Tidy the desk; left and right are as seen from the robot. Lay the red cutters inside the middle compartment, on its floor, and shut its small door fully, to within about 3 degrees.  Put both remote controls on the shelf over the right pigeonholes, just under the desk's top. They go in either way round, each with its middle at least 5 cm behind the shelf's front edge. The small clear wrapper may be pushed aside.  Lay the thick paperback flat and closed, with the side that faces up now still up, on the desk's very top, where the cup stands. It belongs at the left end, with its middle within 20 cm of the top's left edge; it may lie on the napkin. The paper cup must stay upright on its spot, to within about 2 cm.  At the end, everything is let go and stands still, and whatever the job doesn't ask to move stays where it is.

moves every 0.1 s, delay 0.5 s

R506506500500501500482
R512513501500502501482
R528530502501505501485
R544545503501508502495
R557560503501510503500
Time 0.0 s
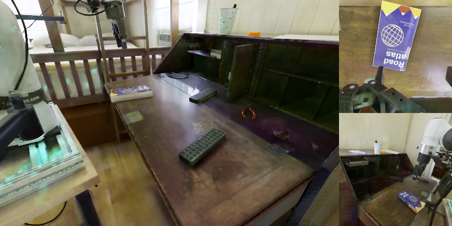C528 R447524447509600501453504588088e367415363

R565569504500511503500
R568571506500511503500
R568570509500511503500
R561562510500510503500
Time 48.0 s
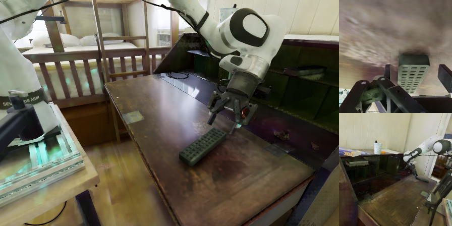C528 R536570354455580461568502426071e459463382

R501501499499499497460
R499500499499499497460
R498501499499499498460
R498502499499499499460
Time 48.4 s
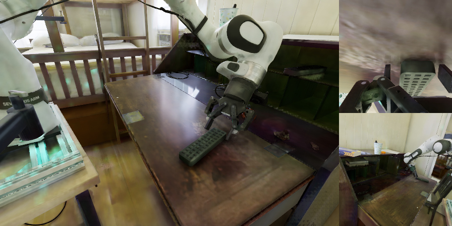C528 R535573353455580461568502427071e459463382

R498502499499499500460
R499502499499499500460
R499502499499499500460
R499502499
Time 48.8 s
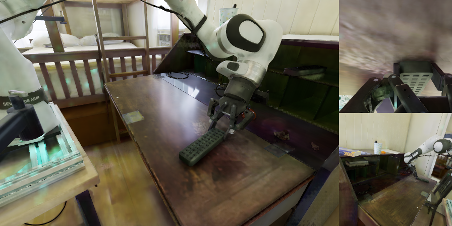C528 R536573353457581461568501427048e458462382

R500502498
R500502498
R500502498
R500492498
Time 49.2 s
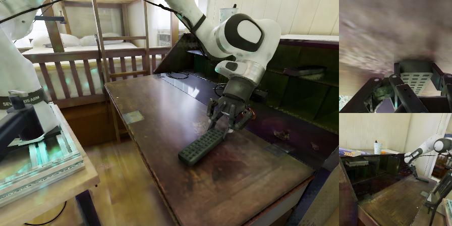C528 R535573353458582461568500427047e458461382

R500483498
R502467498500495500490
R505452498501491500490
R510444500503481500490
R513443501505472500490e475459507
R515447502506465500490e470455506
R515452502506460500490
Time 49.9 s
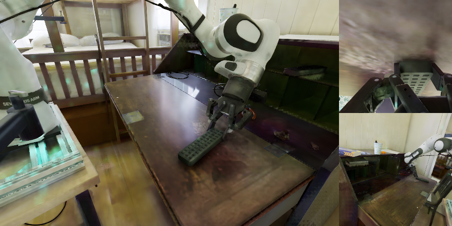C528 R535572353458582460569500427047e457459382

R515455501505457501490
R515456500505456501490
R515458500505456501490
R515459501505456501490
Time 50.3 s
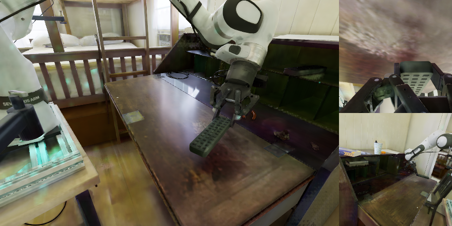C528 R539561353467583456580500440047e453452383

R515460502504456502490
R516462502503455502490
R518464502502455501490
R519465502502456500490
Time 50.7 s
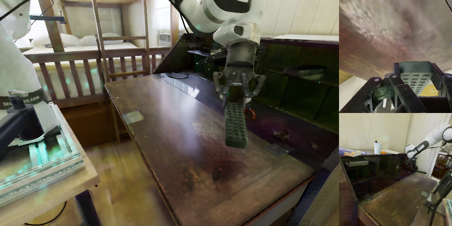C528 R546550355487586450598502478047e445442383

R520467503501456500490
R520468503500456499490
R522471504498456498490
R522473504498456497490
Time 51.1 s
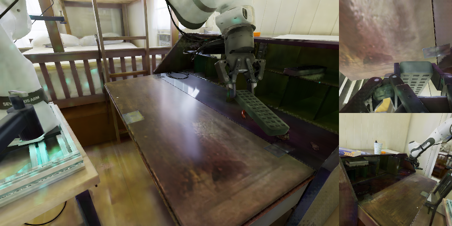C528 R551542357509588453598502522047e437433381

R523476506497456495490
R525478507497457494490
R526481509497458492490
R527483511497459490490
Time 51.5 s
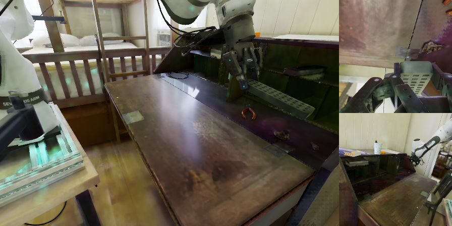C528 R557536361528589465579500562047e432428376

R530487513497460487490
R533492514497461485490
R543497513498466485490
R552500511498472485490
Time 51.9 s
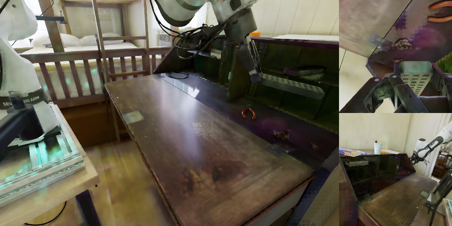C528 R563532366546587480544497590047e430427372

R568500508499481488490e542544468
R582499507500487490490
R592498506500493493490
R597499504501497495490
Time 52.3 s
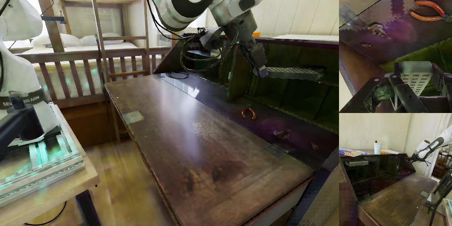C528 R569530374559580501503497600047e431428365

R597502503
R597504500
R589505497
R580505494
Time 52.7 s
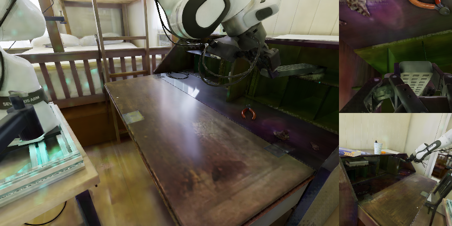C528 R581532380566574514481498598047e440437357

R565507490
R553507487
R540509485
R533508485
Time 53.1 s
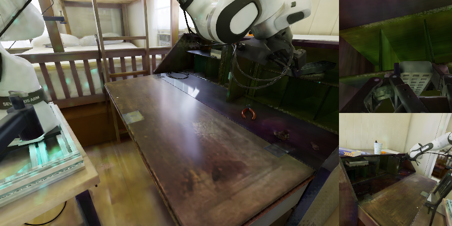C528 R602533386567572517478497598047e452452358

R524504485
R518500484
R513500484
R509500484
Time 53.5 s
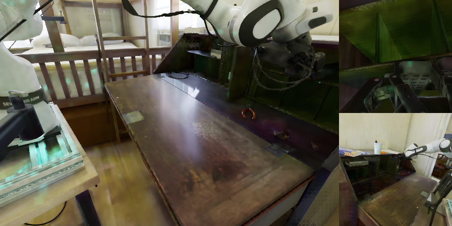C528 R617535389567572517479497598047e461469363

R508501484
R507501484
R506501485
R506501485
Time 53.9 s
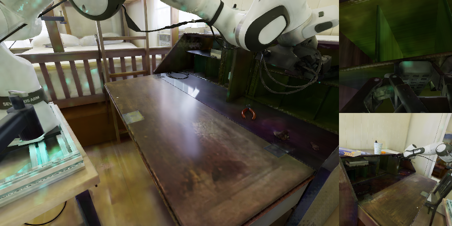C528 R622537389568571517479497598047e463477365

R505501486
R504500487
R503500488
R502500489
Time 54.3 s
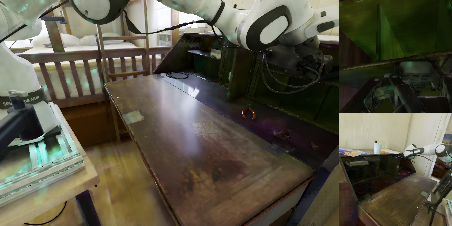C528 R622537389568571517479497598047e464479366

R502500490
R502500490
R501500491
R501500492
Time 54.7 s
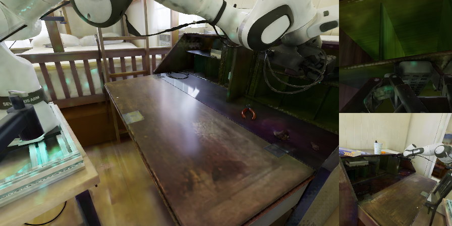C528 R623537388568572516479498598047e464480367

R501500492
R501500493
R501500494
R500500495
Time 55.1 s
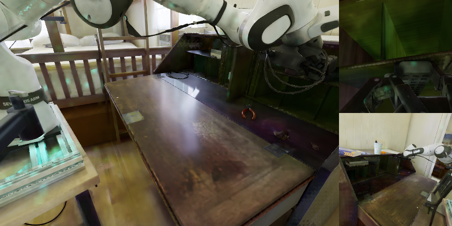C528 R624537387568572516479498598047e464481367

R500500495
R500500496
R500500496
R500500496499500500517
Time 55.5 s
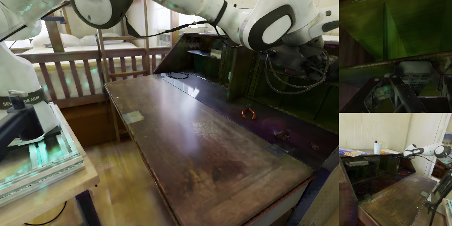C528 R624537386568572516479498598047e464481367

R500500496499500500517
R500500496499500500517
R501498498500500500511
R501496500
R501496502
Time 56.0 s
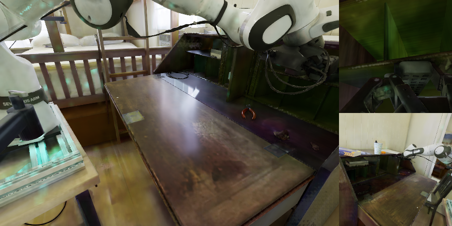C528 R624537386568572516479498598047e464481367

R500496502
R500496502
R500496502
R500496502
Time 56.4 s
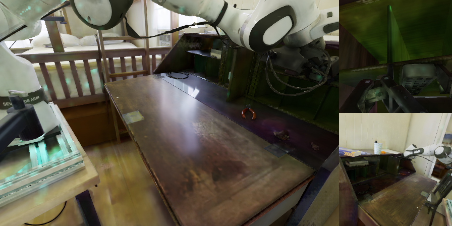C528 R624538385567572515480499598064e464481366

R500496502
R500496502
R493491500
R486487497
R467486492
R466487492
R448489489
R430491487
R413493486499500502500
